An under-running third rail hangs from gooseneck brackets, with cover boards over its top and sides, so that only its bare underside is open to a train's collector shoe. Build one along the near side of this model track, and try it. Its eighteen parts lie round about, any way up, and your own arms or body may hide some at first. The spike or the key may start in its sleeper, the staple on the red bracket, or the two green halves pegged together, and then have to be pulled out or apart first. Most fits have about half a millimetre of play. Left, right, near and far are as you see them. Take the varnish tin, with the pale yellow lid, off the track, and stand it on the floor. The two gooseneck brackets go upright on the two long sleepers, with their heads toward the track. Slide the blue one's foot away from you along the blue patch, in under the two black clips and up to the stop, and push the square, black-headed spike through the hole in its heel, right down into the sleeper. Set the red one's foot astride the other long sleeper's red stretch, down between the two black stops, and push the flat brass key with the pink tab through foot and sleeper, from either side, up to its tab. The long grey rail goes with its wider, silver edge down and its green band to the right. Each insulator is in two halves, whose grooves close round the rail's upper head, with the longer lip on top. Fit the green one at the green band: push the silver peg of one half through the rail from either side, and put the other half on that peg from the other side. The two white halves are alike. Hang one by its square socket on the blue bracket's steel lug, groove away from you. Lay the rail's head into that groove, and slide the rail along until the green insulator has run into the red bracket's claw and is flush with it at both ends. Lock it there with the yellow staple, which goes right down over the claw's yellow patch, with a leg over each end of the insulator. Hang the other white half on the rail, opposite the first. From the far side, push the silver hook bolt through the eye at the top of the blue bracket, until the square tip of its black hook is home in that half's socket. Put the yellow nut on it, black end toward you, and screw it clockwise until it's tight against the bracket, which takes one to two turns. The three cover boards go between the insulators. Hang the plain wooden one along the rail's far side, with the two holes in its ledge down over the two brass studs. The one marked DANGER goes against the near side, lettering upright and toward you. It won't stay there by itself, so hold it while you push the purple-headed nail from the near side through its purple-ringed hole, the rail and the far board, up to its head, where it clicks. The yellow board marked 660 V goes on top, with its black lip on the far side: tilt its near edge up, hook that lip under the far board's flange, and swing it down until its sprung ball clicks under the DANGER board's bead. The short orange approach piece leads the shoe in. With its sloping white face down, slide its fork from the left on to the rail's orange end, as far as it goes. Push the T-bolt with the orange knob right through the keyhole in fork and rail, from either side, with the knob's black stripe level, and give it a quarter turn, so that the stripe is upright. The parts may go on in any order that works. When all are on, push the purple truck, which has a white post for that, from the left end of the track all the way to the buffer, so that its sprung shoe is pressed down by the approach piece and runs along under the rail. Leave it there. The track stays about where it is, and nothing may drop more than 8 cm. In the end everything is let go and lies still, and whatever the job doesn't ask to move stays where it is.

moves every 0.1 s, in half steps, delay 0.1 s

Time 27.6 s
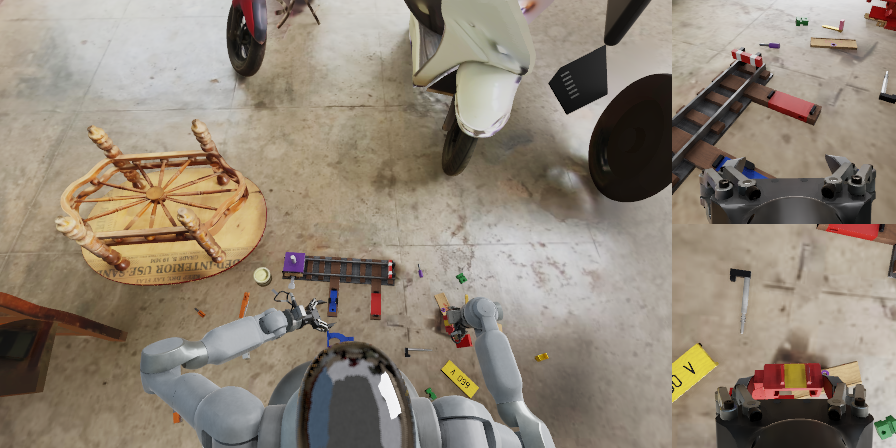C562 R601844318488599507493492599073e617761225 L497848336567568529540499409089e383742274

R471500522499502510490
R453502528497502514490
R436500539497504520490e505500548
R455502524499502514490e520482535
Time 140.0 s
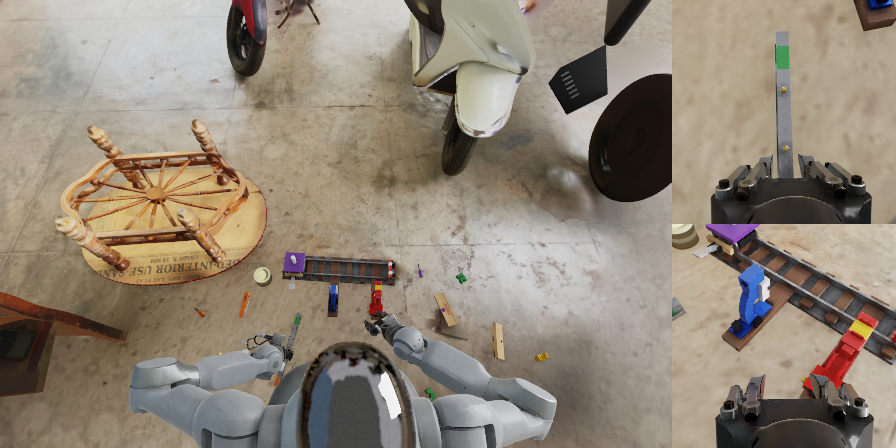C562 R528849328465579550583501556048e624753244 L447878308510596528596498473028e378741262

R574516466502502500493 L501454488
R551508481 L506468492
R547510475502500500500 L506486498
R553508471504500502500 L504496502
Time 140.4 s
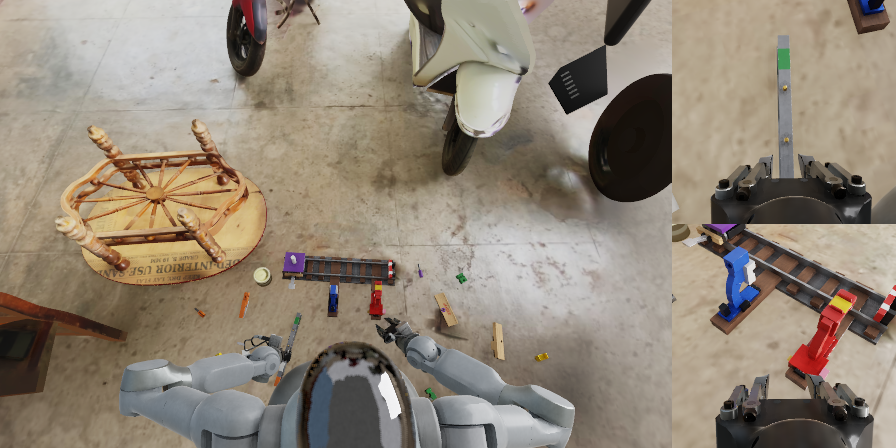C562 R538851324464577552583501555041e630746240 L447872306510596527596498472028e376738261

R570516458502502500500
R551514471
R544512468502500500500
R546508460
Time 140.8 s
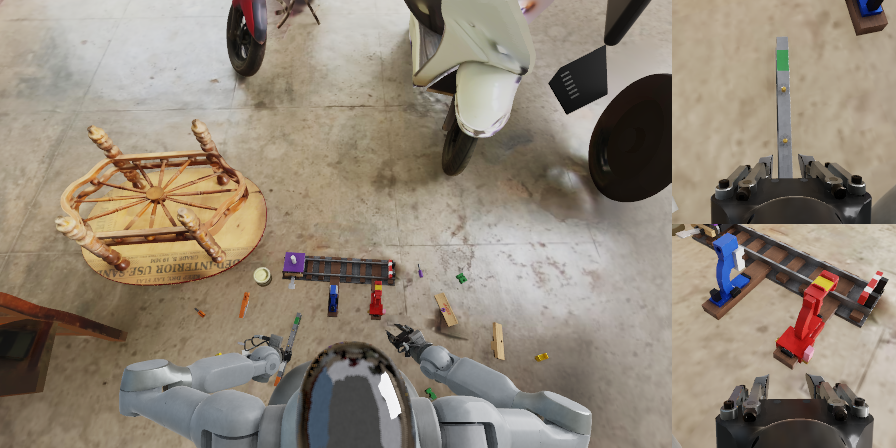C562 R548852318464576554584501554041e634739236 L447872306510596527596498472028e376738261

R563518445502500500500
R544512464
R540514458
R538510452502502502500
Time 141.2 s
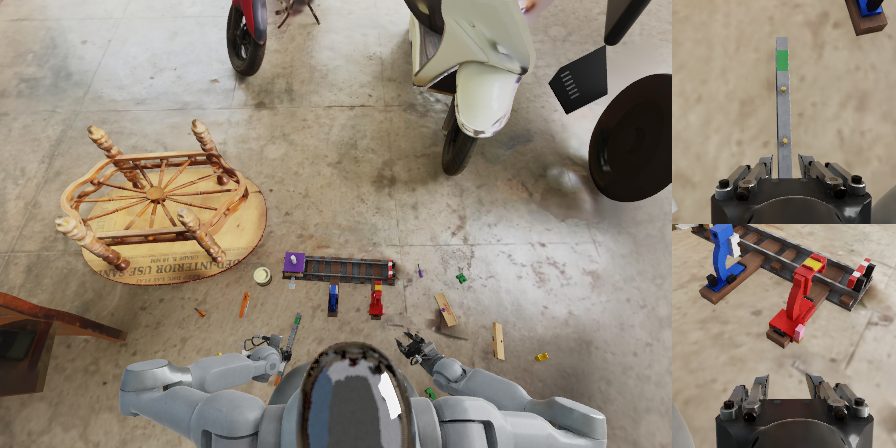C562 R557854310463574556584501554041e637732233 L447871306510596527596498472028e376738261

R549516435
R536514454
R532514458502500500500
R533514450
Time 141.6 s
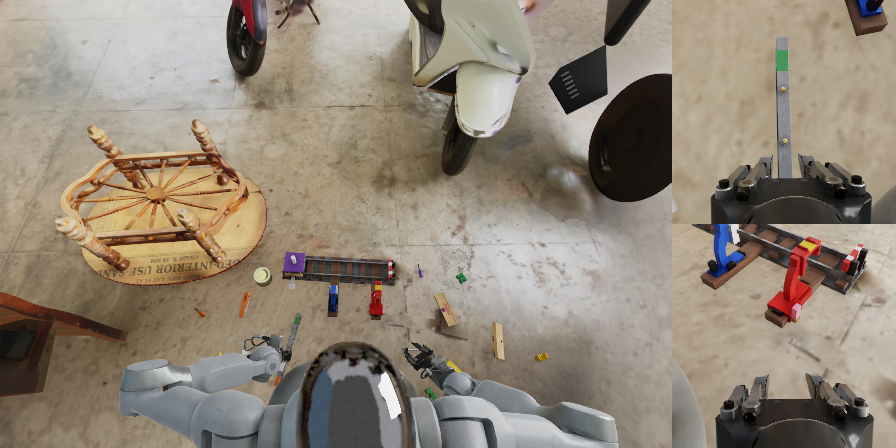C562 R564856301462572558585501553041e639727231 L447871306510596527596498472028e376738261

R544526428
R530516454
R528518454500502500500e499496482
R531518448e499498478
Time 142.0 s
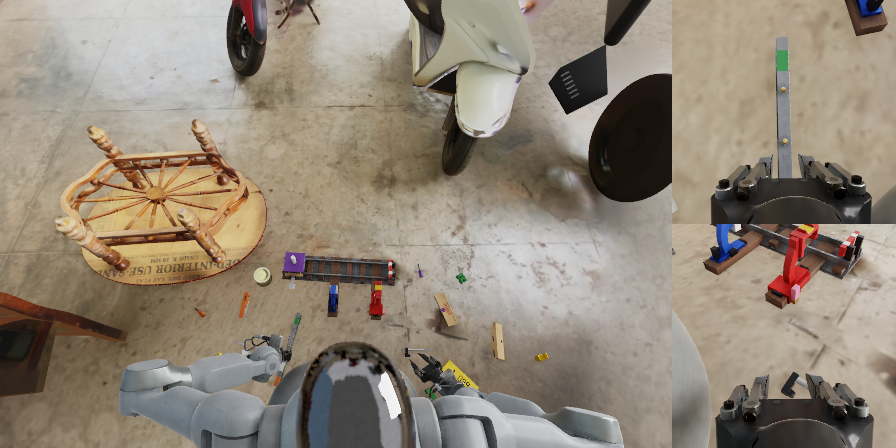C562 R570859290463572558585501553041e640725229 L447871306510596527596498472028e376738261

R539526434502502500500
R526516461
R524520455
R525520447502500502500
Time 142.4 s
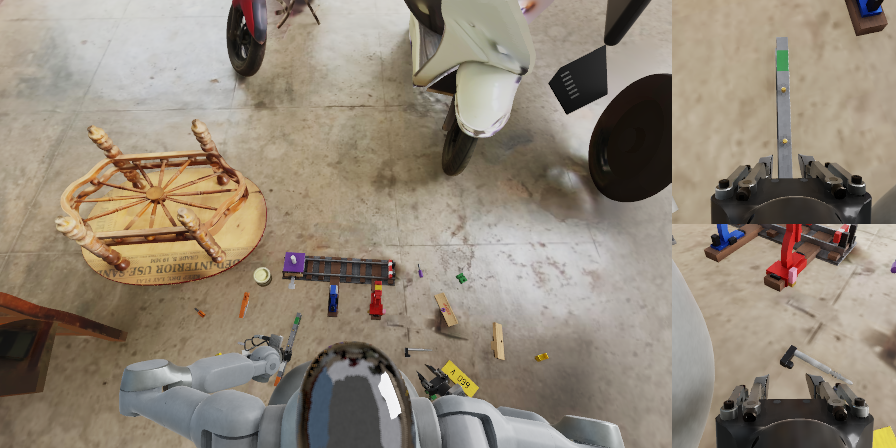C562 R576862281463571560585501552041e639725226 L447871306510596527596498472028e376738261

R534526430
R525522449
R522520453
R525520447502500502500
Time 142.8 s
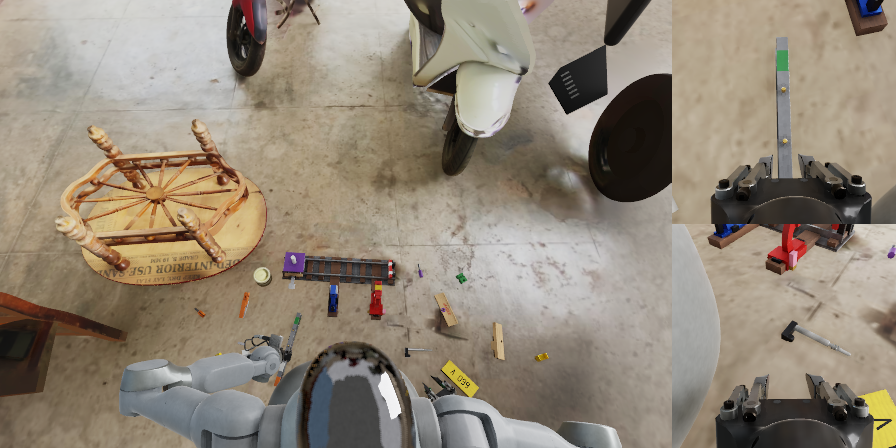C562 R581866271462570560585501552041e638726223 L447871306510596527596498472028e376738261

R530526432
R521522449e488512469
R516518461500502500500e488512469
R517514473
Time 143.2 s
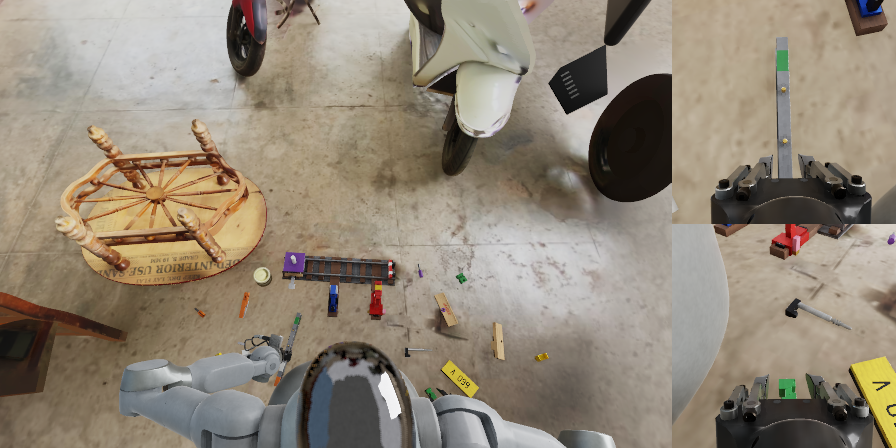C562 R586870259462570561585502552041e637728220 L447871306510596527596498472028e376738261

R517514473
R513512473
R509510478
R505508480500500502500e491506474
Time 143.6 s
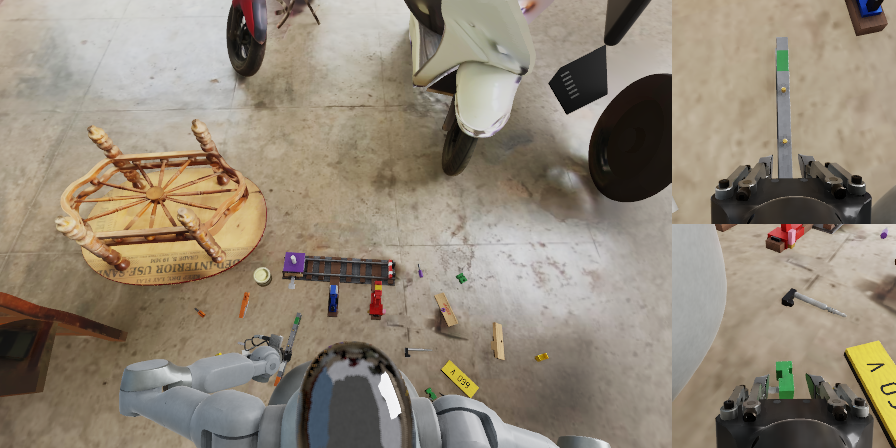C562 R589872255463570561586501551041e635730216 L447871306510596527596498472028e376738261

R503506482e488506471
R507506490
R508504494
R505504488
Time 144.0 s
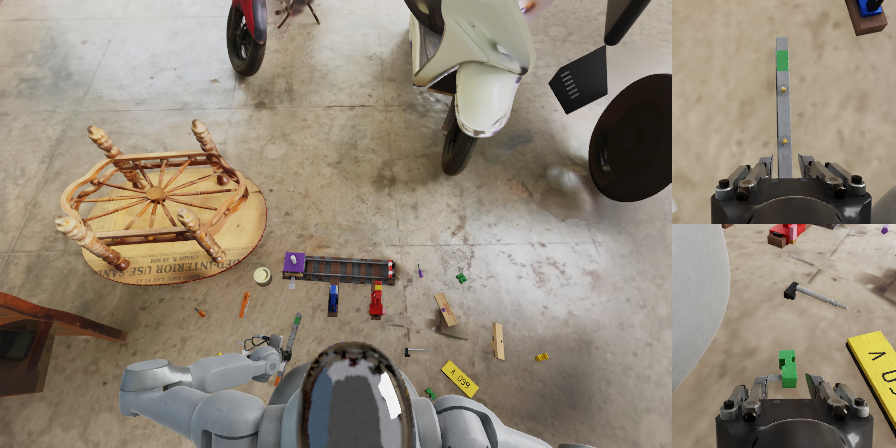C562 R590873252462569562586501551041e634731213 L447871306510596527596498472028e376738261

R503504488
R500502494e493504482
R498502496e493502484
hold
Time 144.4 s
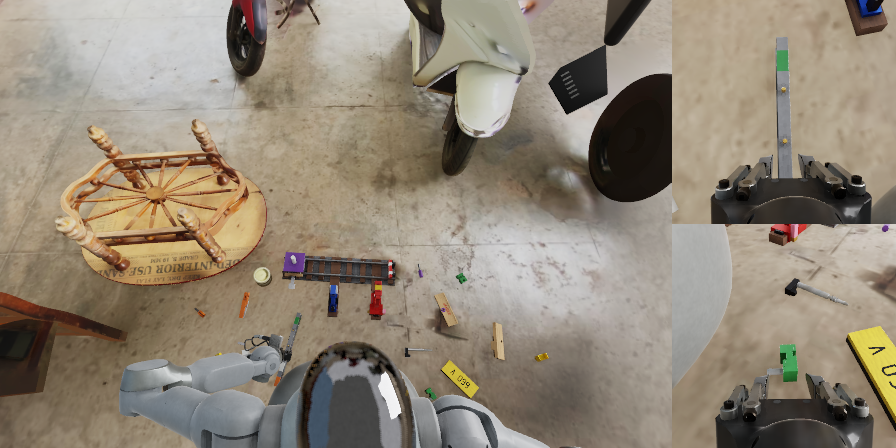C562 R590873251462569561586502551041e633731211 L447871306510596527596498472028e376738261

hold
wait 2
R489512523502498500500
R480520539
R478518545
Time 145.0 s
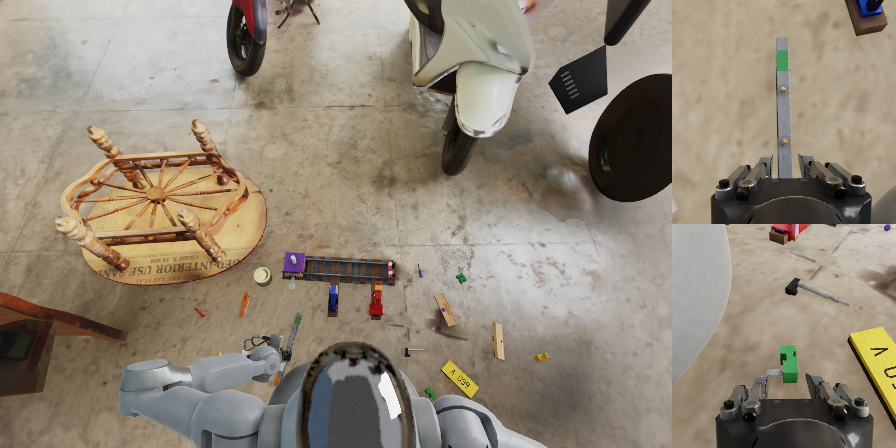C562 R588876255462569562585501552041e632733211 L447871306510596527596498472028e376738261

R482516531500498500500
R487516523e485518485
R491514519e483516479
R495514514
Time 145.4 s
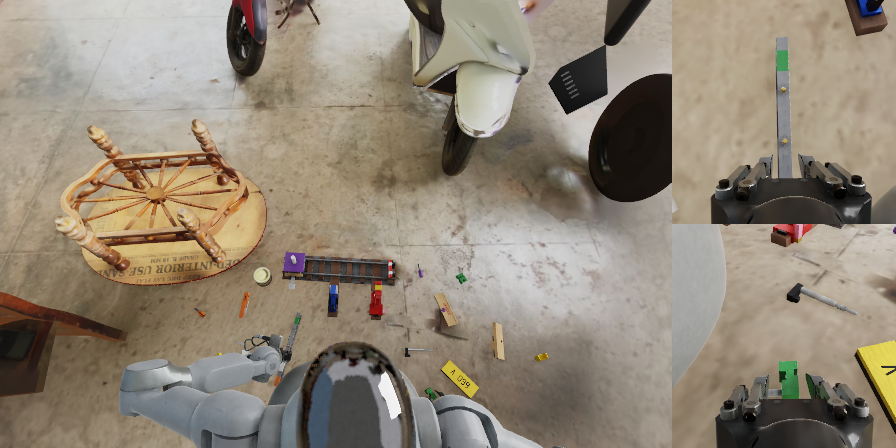C562 R585879260461569561585501553041e630736210 L447871306510596527596498472028e376738261

R495512512
R495510510
R495510510
R494508508
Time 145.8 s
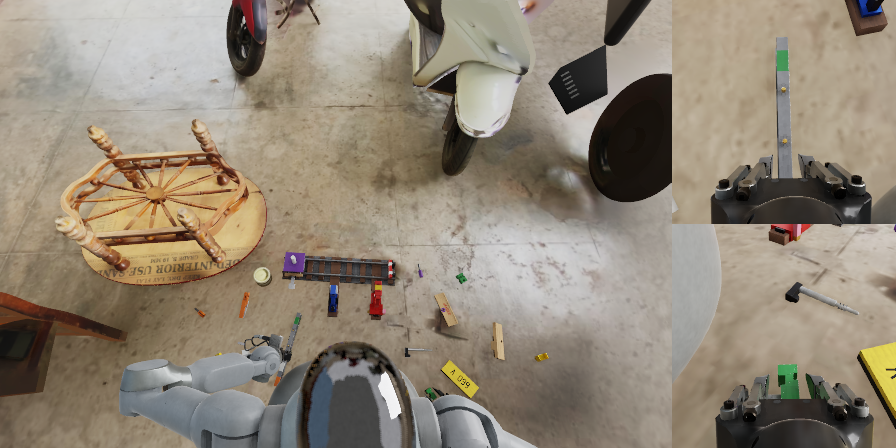C562 R584881262461569561585501553041e628739208 L447871306510596527596498472028e376738261

R496508506e489510487
R496506504e489508485
R500504502502502500460
R500502500500500500460
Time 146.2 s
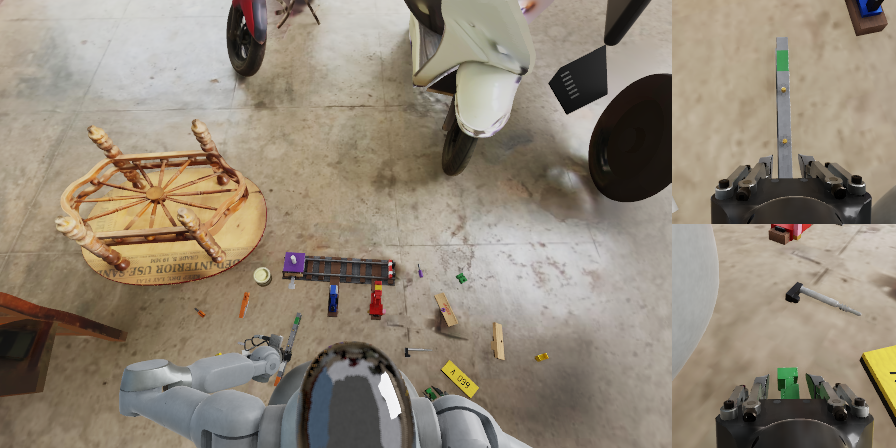C562 R584882263461568562585501553029e627740207 L447871306510596527596498472028e376738261

R500500498500500500471
R500500498500500500480
R500500498500500500479
R500500498500500500479
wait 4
R496470504500498500490 L509488514508508502514
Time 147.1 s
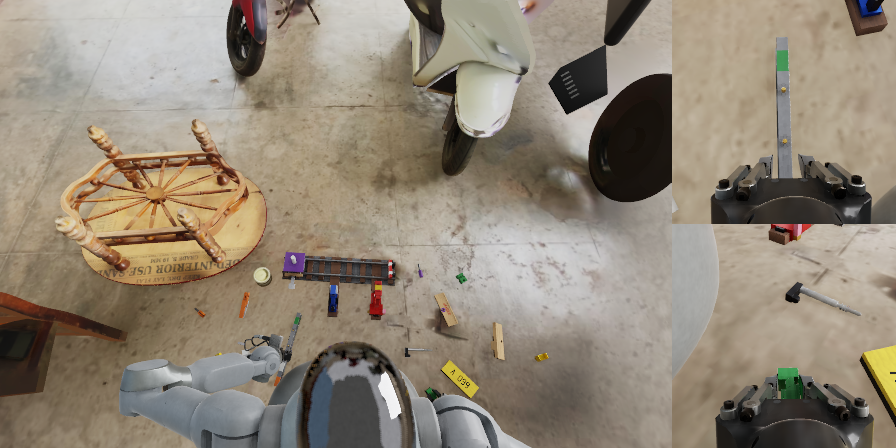C562 R584882263461568562585501553021e628739207 L447871306510596527596498472028e376738261

R490442509500494500490 L515476525516516503514
R489426515500492500490 L521470527518518501510
R474442533502482500490 L523470527520520501500
R454460546502472500490e517476521 L526468531522520503500
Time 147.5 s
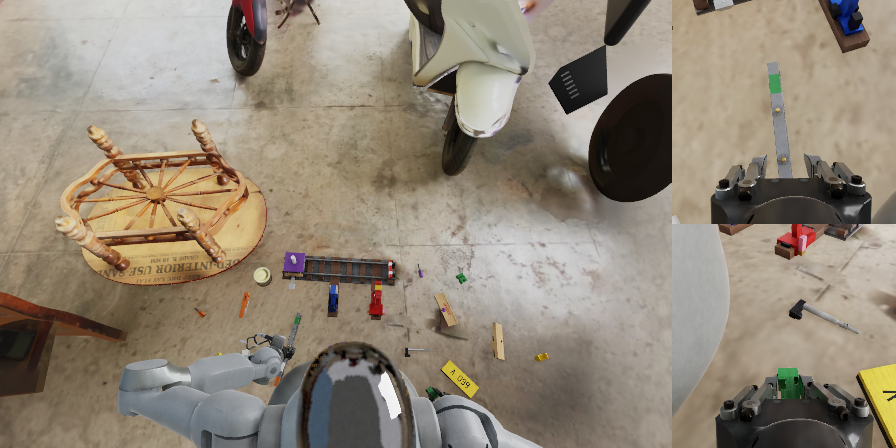C562 R581872264457569558581501559021e632732210 L450865312512591539592504460041e375737261

R460472546504476500490e509490514 L521476521516516503500
R461476550506478500490 L523474523518518501500
R452480549504470498490 L526470531522522503500
R462480542502478500490 L519478521516516501500
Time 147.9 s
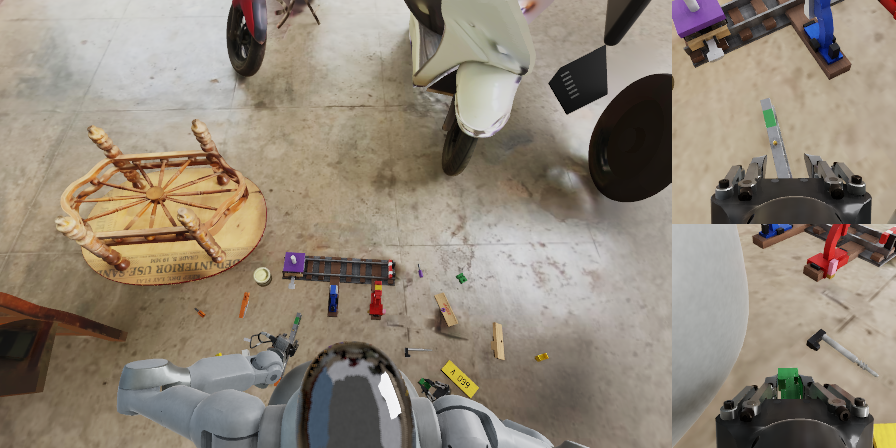C562 R572867273447568550568498574021e635730214 L455859318516585550585514449042e375736262

R464480540502476500490 L519478521516516501500
R452482541502468498490 L524472529522522503500
R464482544504478500490 L519480519516516503500
R464482538504478500490 L519482519516516503500
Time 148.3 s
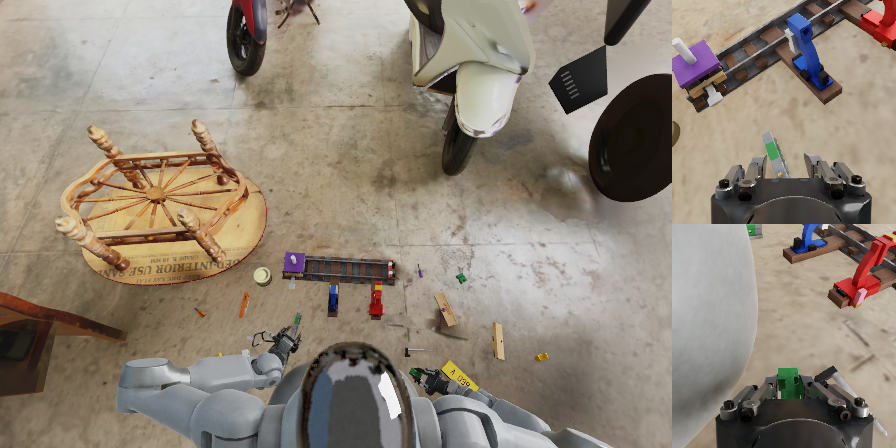C562 R565864281439568542554497584022e636731219 L459854323522578558578522442042e375736262

R456484538502470498490 L525474527522522503500
R464482540504478500490 L519482519516516501500e500502494
R462482538504478500490 L517486517516516501500e500504492
R452484537502470498490 L521478525522522503500
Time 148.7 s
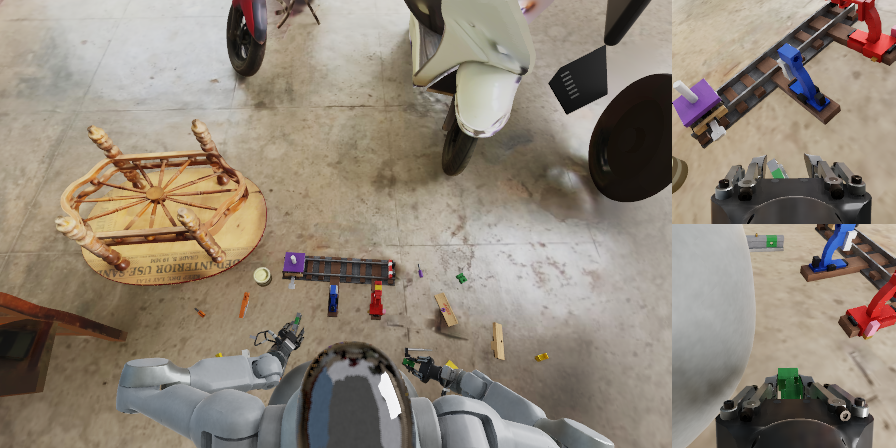C562 R559862285434569530537496593022e635734223 L465848328529570566569532435042e375736262

R464482542504480500490 L513486519516516503500
R462484538502478502490 L515488517516516503500
R454486534500468500490 L523482523522522503500
R466484542504480500490 L517490515514516503500
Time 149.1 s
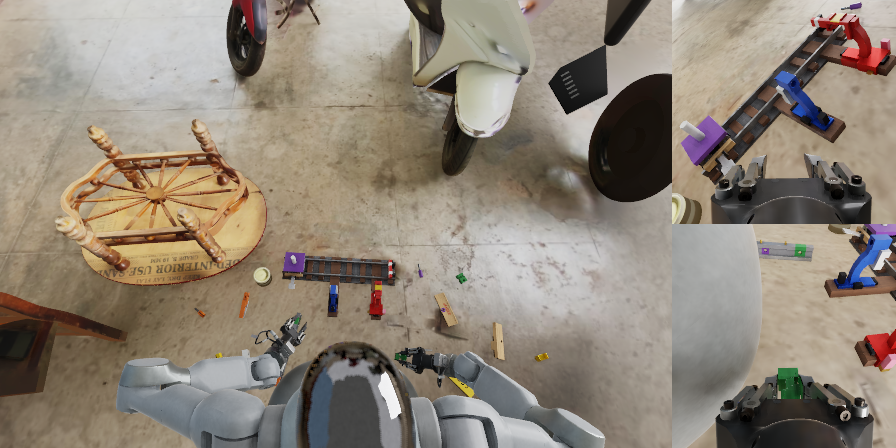C562 R551858293429568517518494598022e633739228 L469843332538560571559544432042e375736263

R466486536504480500490 L515492515516516503500
R456488532502468498490 L527484521524522503500
R464484540504478500490 L515494515516514503500
R464486536502480500490e476538529 L515496513514516503500
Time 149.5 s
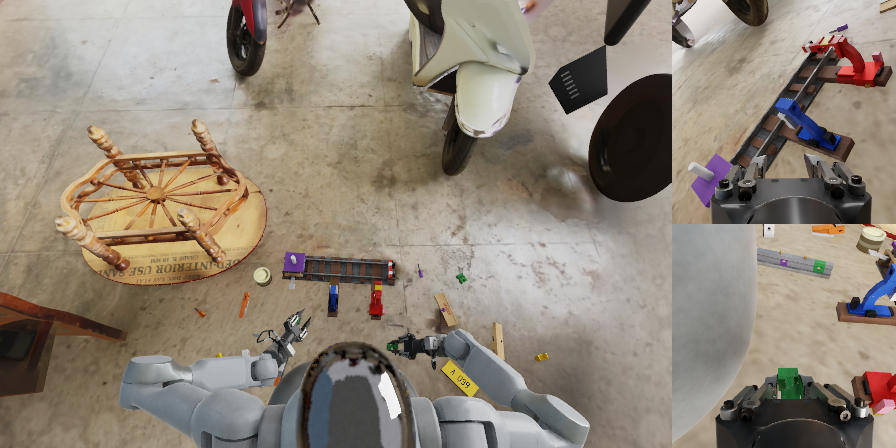C562 R544855301427568508501490600022e630746236 L473841335545552573550553432042e376737264

R458488532500470498490e468546546 L525488517522524503500
R460480546504480502490 L515494513516516503500
R460482542504480500490 L511502509516514503500
R458490534502470498490 L523496511522522503500
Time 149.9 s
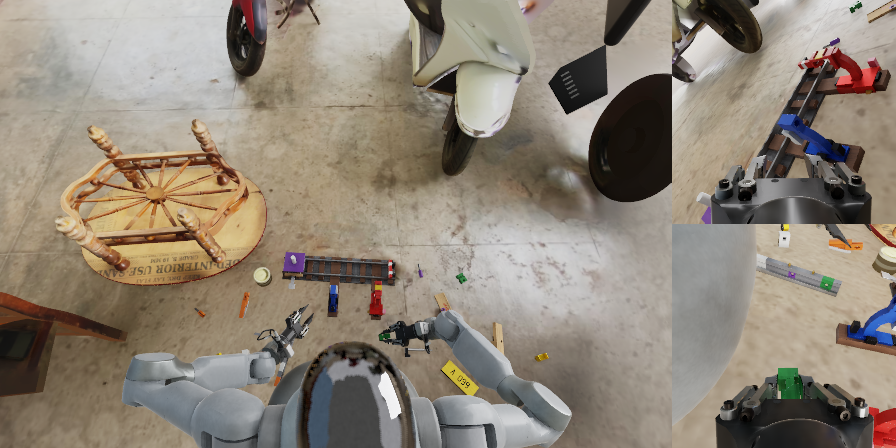C562 R539854305429570494483491598022e625752244 L477838337554542573540563434042e378738266

R458482540504478502490 L515502509516516503500
R462486536502478500490 L513502509516514505500e510516501
R458488534500470498490 L524500505522522505500e514520503
R456482540504478500490 L514504505516516503500
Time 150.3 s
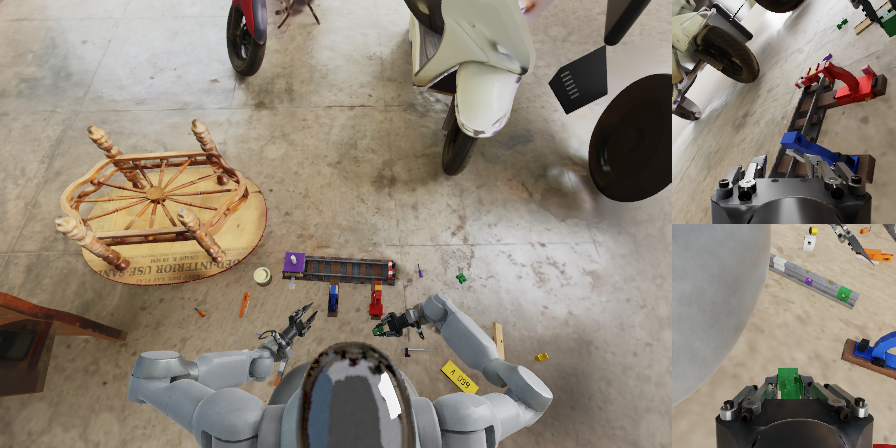C562 R532850314431570482464489593022e618757256 L482837338564533570529574439042e380741268

R458486536502478500490 L510506505516514503500
R458488536500470498490 L522502503522520503500
R456484542502478500490 L516506503516516503500
R454486536502478500490 L512508503516516503500
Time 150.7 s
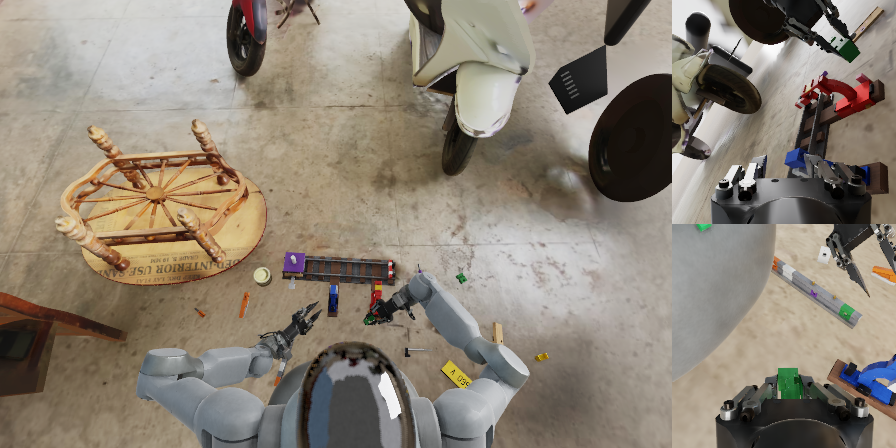C562 R524846323435571472449488585022e608761270 L485837339571525566521581446042e383744270

R458488536502472498490 L520504501520520503500
R454482542504476500490 L516506501516516505500
R473492519500490500490e483478549 L516508501520518505500
R494502500e509474526 L524506497526524505500
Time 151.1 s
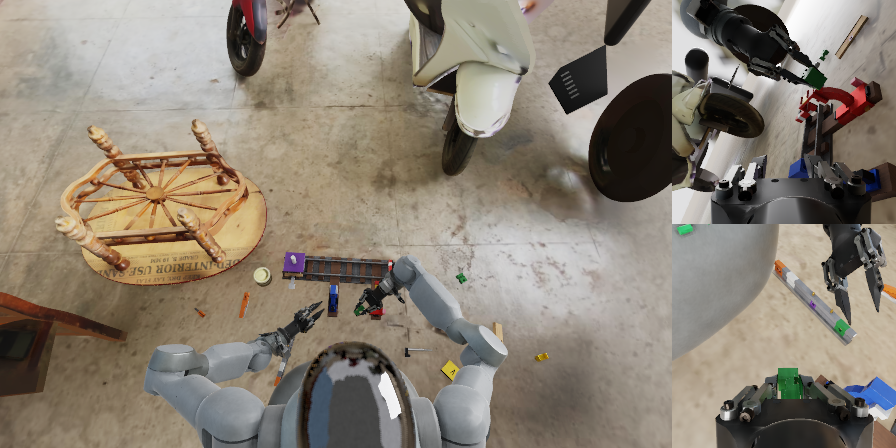C562 R516844329440571464438486577022e600760281 L489837338579518559513589456042e387747273

R512506495 L526512497528526505500
R508504498 L522512499528526505500
L522514497526526507500
Re511482513 L522512497528526507500
